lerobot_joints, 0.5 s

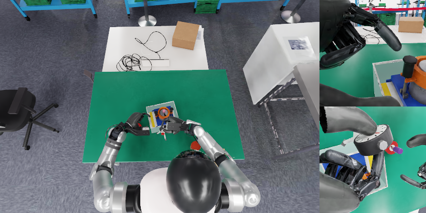R joints -33 -5 37 -90 -5 34 24, 362 40 281, -37 79 -49, 91 40 -5, 16, tips 35 137 97, 44 130 142, 30 99 79, 7 105 80, -18 110 73. L joints -26 23 -23 -92 -42 -25 -14, 425 138 241, 5 -61 -79, -96 20 -21, 61, tips 88 -109 118, 93 -147 139, 48 -91 76, 27 -99 79, 11 -103 74. Camera 51 53 1287, 42 0 -91, -4 -100 -2
{"right_j1.pos": -32.9, "right_j2.pos": -5.0, "right_j3.pos": 37.2, "right_j4.pos": -89.6, "right_j5.pos": -4.7, "right_j6.pos": 34.2, "right_j7.pos": 23.8, "right_grip.pos": 16, "right_thumb_x.pos": 35.1, "right_thumb_y.pos": 137.3, "right_thumb_z.pos": 97.5, "right_index_x.pos": 44.0, "right_index_y.pos": 130.5, "right_index_z.pos": 141.9, "right_middle_x.pos": 29.9, "right_middle_y.pos": 99.1, "right_middle_z.pos": 79.4, "right_ring_x.pos": 6.7, "right_ring_y.pos": 105.3, "right_ring_z.pos": 80.1, "right_little_x.pos": -18.3, "right_little_y.pos": 110.3, "right_little_z.pos": 73.1, "left_j1.pos": -25.6, "left_j2.pos": 23.1, "left_j3.pos": -23.2, "left_j4.pos": -92.0, "left_j5.pos": -42.0, "left_j6.pos": -24.9, "left_j7.pos": -14.0, "left_grip.pos": 60, "left_thumb_x.pos": 87.8, "left_thumb_y.pos": -109.1, "left_thumb_z.pos": 118.0, "left_index_x.pos": 93.2, "left_index_y.pos": -146.9, "left_index_z.pos": 139.1, "left_middle_x.pos": 47.6, "left_middle_y.pos": -91.2, "left_middle_z.pos": 75.6, "left_ring_x.pos": 27.3, "left_ring_y.pos": -98.9, "left_ring_z.pos": 79.3, "left_little_x.pos": 11.0, "left_little_y.pos": -103.4, "left_little_z.pos": 74.3}

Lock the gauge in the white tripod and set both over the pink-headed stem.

{"right_j1.pos": -46.5, "right_j2.pos": -0.2, "right_j3.pos": 31.0, "right_j4.pos": -81.1, "right_j5.pos": -9.3, "right_j6.pos": 33.3, "right_j7.pos": 32.3, "right_grip.pos": 0, "right_thumb_x.pos": 35.1, "right_thumb_y.pos": 137.2, "right_thumb_z.pos": 97.8, "right_index_x.pos": 44.1, "right_index_y.pos": 131.2, "right_index_z.pos": 142.3, "right_middle_x.pos": 29.9, "right_middle_y.pos": 99.1, "right_middle_z.pos": 79.4, "right_ring_x.pos": 6.7, "right_ring_y.pos": 105.3, "right_ring_z.pos": 80.1, "right_little_x.pos": -18.3, "right_little_y.pos": 110.3, "right_little_z.pos": 73.1, "left_j1.pos": -26.3, "left_j2.pos": 22.7, "left_j3.pos": -23.5, "left_j4.pos": -91.5, "left_j5.pos": -42.1, "left_j6.pos": -25.1, "left_j7.pos": -14.0, "left_grip.pos": 66, "left_thumb_x.pos": 87.7, "left_thumb_y.pos": -109.3, "left_thumb_z.pos": 117.8, "left_index_x.pos": 93.2, "left_index_y.pos": -146.9, "left_index_z.pos": 139.1, "left_middle_x.pos": 47.6, "left_middle_y.pos": -91.2, "left_middle_z.pos": 75.6, "left_ring_x.pos": 27.3, "left_ring_y.pos": -98.9, "left_ring_z.pos": 79.3, "left_little_x.pos": 11.0, "left_little_y.pos": -103.4, "left_little_z.pos": 74.2}
